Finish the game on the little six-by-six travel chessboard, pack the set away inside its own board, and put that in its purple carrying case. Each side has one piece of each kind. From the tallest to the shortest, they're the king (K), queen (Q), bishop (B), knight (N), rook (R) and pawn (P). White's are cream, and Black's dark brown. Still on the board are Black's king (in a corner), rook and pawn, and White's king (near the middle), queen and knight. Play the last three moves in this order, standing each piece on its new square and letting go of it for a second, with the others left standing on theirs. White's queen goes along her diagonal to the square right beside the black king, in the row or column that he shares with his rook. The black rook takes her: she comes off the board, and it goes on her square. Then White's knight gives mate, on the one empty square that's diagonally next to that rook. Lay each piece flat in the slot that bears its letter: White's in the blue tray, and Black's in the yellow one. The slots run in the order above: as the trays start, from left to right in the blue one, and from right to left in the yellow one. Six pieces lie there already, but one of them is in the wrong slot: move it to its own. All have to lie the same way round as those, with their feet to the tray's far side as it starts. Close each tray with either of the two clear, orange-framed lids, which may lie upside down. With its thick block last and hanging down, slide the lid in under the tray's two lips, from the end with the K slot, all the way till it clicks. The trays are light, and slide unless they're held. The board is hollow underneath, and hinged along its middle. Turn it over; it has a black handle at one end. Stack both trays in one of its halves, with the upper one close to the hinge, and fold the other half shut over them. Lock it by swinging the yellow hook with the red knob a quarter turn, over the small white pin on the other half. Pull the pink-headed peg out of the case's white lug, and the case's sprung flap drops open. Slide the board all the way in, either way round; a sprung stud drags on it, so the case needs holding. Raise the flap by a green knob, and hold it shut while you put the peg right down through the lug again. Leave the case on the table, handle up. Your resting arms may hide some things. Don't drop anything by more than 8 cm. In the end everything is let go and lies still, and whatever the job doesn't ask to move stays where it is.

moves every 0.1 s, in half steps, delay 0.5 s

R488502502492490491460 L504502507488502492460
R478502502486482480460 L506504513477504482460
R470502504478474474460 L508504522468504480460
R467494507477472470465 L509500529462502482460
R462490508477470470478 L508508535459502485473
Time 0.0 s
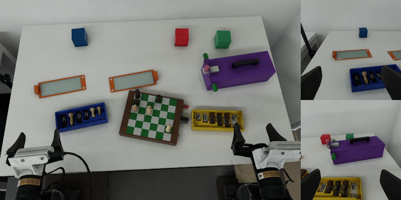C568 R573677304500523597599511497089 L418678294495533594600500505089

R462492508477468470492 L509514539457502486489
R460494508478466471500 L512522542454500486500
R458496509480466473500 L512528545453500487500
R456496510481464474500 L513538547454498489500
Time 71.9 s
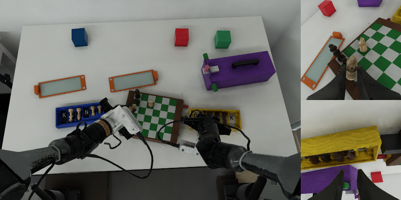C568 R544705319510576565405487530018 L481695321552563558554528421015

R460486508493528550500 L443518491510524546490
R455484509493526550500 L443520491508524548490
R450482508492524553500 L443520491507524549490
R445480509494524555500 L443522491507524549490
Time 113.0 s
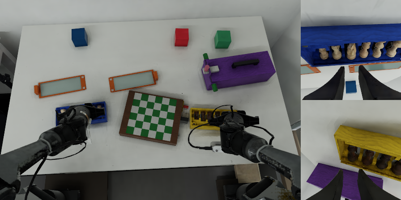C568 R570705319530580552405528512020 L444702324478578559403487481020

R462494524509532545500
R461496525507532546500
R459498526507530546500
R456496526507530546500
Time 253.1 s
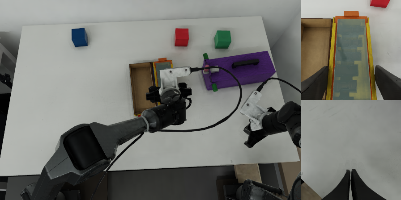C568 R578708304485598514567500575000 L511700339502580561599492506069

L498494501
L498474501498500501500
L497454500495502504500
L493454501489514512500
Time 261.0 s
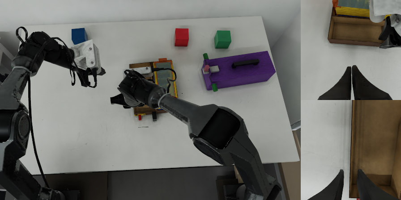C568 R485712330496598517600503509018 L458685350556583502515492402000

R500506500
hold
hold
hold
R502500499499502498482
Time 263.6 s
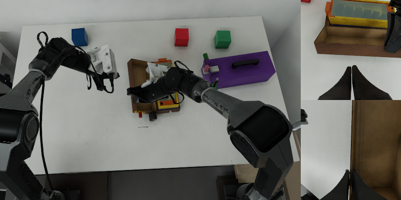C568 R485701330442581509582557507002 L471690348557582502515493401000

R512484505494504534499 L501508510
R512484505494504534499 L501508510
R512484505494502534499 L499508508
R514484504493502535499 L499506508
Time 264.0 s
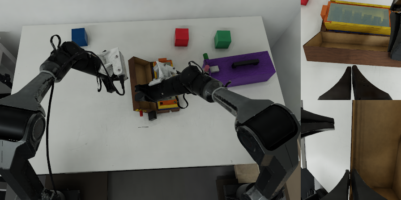C568 R485698330431572509572569506002 L476692348557582503516492402000

R511486504493502532499 L499502506
R505490503494502524499
R503494503496502517499
R500494503495502512499
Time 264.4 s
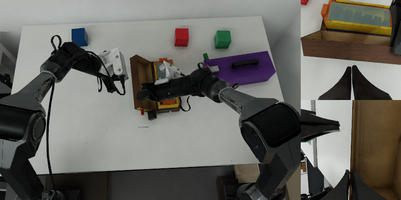C568 R487696331421561509561579504002 L476693348557582503517492402000

R500496503495502512499
R500496503495502512499
R498496501495502509499
R497496500495502507499
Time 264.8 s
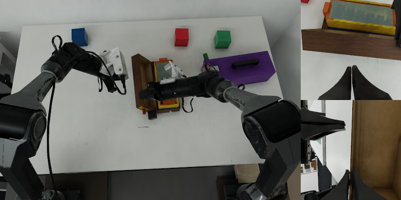C568 R488694331416553508553584503002 L476694349557582504518492402000

hold
hold
R497500497
R497500497
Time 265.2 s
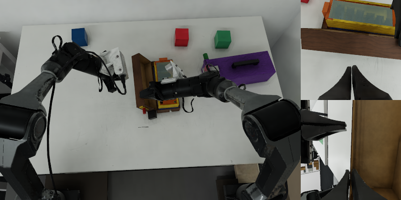C568 R488694331414551508551586503002 L476694349557582504518492402000

R499500496
R499500496
R499500496497500500516
R499500496497500500516
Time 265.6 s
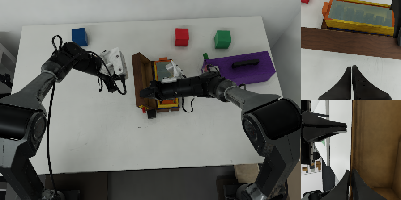C568 R488693332413549509549587502002 L476694349557582504518492402000

R497498497500500500511
R497492500
R497490500506498501500
R497492500506498501500
R517482499506496501500
R539472496507496499500
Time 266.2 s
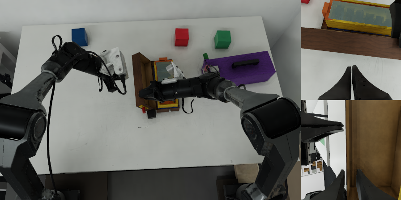C568 R489695331413549508549587498016 L476694349557582504518492402000

R543474498515490496500
R536482499521482491500
R525492505530476486500
R522494513536472483500
R525494524540472482484
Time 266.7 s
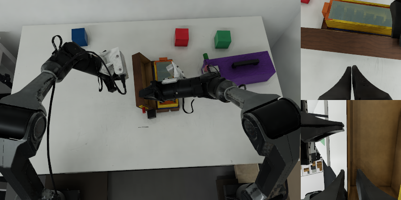C568 R490694331413549509549587500016 L476694349557582504518492402000

R530496530541474481484
R536500537540476480500
R539502543542476478500
R544504549540478477500
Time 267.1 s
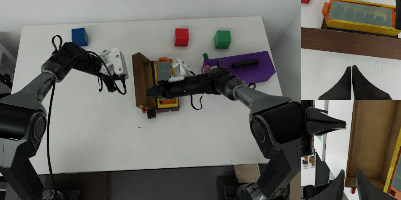C568 R495692331415552507552585511016 L476694349557582504518492402000

R548510554540478477500
R550516557538480474500
R553518560538480474500
R554520562537480472500
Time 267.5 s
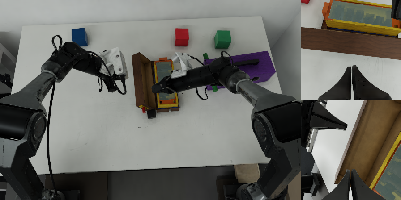C568 R499691336420559506556573540000 L476694349557582504518492402000

R555522563537480472500
R554526562535478471500
R551526561534478469500
R549528558534476469500
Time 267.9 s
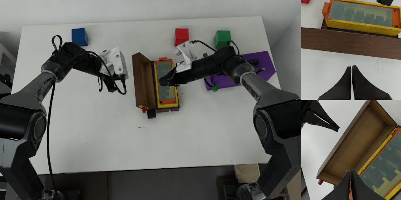C568 R505691342425566507556557559000 L476694349557582504518492402000

R546530555531476469500
R534522544523486478500
R529522541522486479500
R524520538520486481500
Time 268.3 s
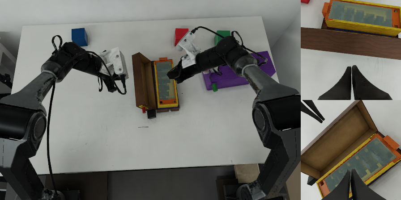C568 R513695350435575509551535578000 L476694349557582504518492402000

R524520538520486481500
R517514533518492485500
R513514528517492486500
R507512528515490487500
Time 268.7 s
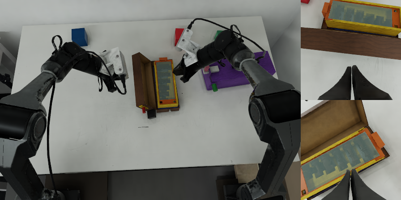C568 R519699354443582509542519589000 L476694349557582504518492402000

R509514529517490486500
R507516528517488486500
R509516526517490486500
R507508528515494490500
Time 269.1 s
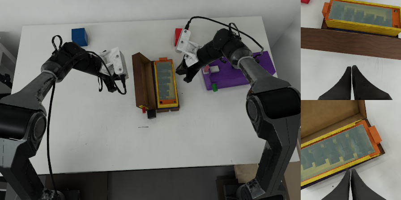C568 R522702356449585508535512593000 L476694349557582504518492402000

R505502527515498493500
R505498527515502496500
R503496526513504497500
R505496527513504497500
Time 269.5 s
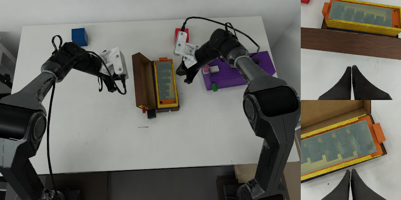C568 R522705356453588507528508596000 L476694349557582504518492402000

R505496527513504497500
R504496523512504498500
R503496519509504498500
R502496512
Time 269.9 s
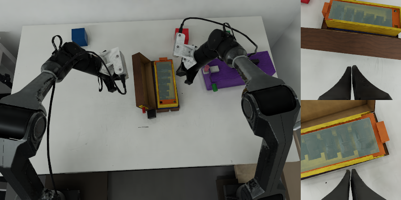C568 R523707356455589506524506597000 L476694349557582504518492402000

R499496506
R500496503
hold
hold
